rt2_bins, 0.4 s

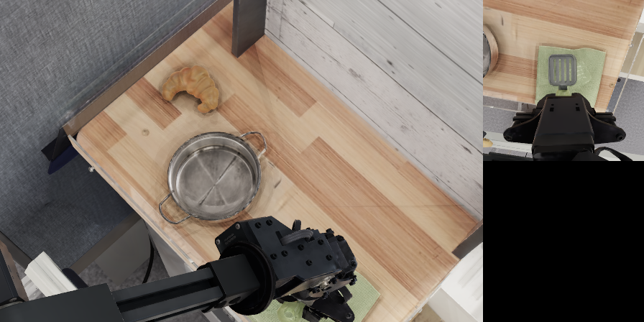R 226 -68 55, 2 -1 -100, 22 -98 1, 20. Camera 97 -126 756, 25 26 -93, 72 -69 0

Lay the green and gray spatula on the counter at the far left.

0 129 127 129 128 128 128 194
